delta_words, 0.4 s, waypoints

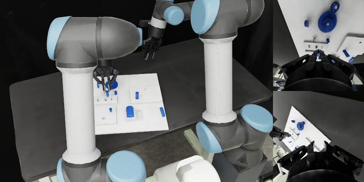R 61 846 1169, -25 94 -24, 68 34 65, 36. L -141 901 989, 8 90 -44, 98 0 17, 10. Camera 974, 0 68 73, 100 0 0

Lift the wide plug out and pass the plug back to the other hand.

R right 0 tipaway 0 close 1 L right 11 up 13 away 6 ccw 7 close 10
